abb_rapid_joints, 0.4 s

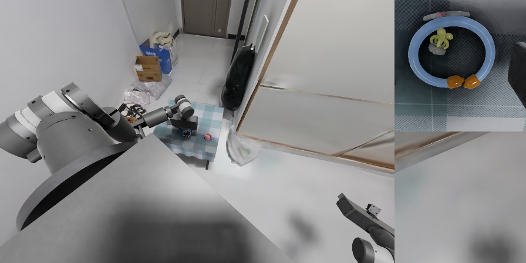R joints 111 -89 73 78 -11 -51 -157, 626 -405 140, 76 -2 -65, -3 -100 1, 86. L joints -97 -77 110 -92 -11 91 -52, 461 452 35, 8 4 -100, 53 -85 1, 67. Torso joints 377. Base. Head 42 56. Camera 129 52 792, 42 38 -83, 67 -74 0
T_ROB_R: MoveAbsJ [111.3,-89.0,73.0,77.6,-10.7,-51.4,-157.0], vmax, fine, tool0;
T_ROB_R: g_MoveTo 86.0;
T_ROB_L: MoveAbsJ [-96.6,-77.2,109.9,-92.3,-10.8,90.7,-52.0], vmax, fine, tool0;
T_ROB_L: g_MoveTo 67.1;
Set_torso [377.0];
Set_base [0.0,0.0,0.0];
Set_head [42.1,55.9];

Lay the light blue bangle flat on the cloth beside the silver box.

T_ROB_L: MoveAbsJ [-100.9,-77.3,108.9,-83.7,-15.8,89.9,-49.4], vmax, fine, tool0;
T_ROB_L: g_MoveTo 71.9;
Set_head [41.9,55.9];
